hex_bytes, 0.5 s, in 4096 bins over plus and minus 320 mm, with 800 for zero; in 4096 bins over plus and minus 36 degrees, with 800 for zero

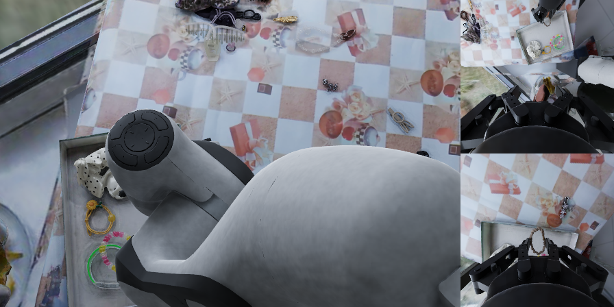R -85 861 220, 2 100 2, 29 2 -96, 37. L -334 624 300, -1 100 3, -18 2 -98, 85. Camera 952, 0 94 35, 100 0 0

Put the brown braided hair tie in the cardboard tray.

7AC80F90080080C88BFF4800800800800800800004
